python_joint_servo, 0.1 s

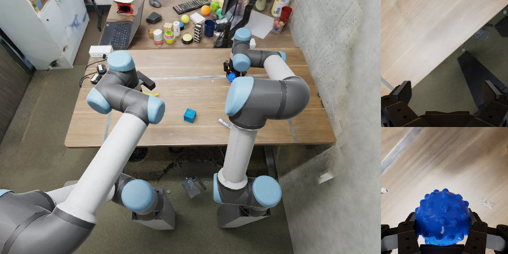R joints -188 -65 91 -116 -90 34, 645 -211 129, 0 0 -100, -67 -74 0, 49. L joints -204 -117 117 -89 -89 18, 324 254 298, -1 1 -100, -68 -74 0, 85. Camera -167 50 1062, 48 -1 -88, -3 -100 0
right.servo_j([-3.288, -1.127, 1.592, -2.033, -1.571, 0.588])
right.gripper.move(0.049)
left.servo_j([-3.567, -2.047, 2.040, -1.549, -1.559, 0.316])
left.gripper.move(0.085)

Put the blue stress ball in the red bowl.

right.servo_j([-3.294, -1.128, 1.597, -2.036, -1.571, 0.582])
right.gripper.move(0.010)
